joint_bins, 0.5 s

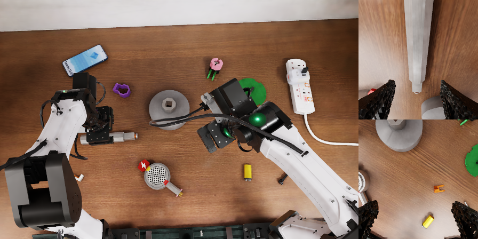R joints 30 83 71 -59 0 0, 279 -86 177, 29 18 -94, 51 -86 0, 93. L joints 2 103 69 -55 8 -90, 317 238 67, 1 -14 -99, 100 3 1, 62. Camera 33 24 906, 35 0 -94, -4 -100 -1

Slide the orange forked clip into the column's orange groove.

128 128 128 128 128 128 253 126 137 118 147 127 127 169
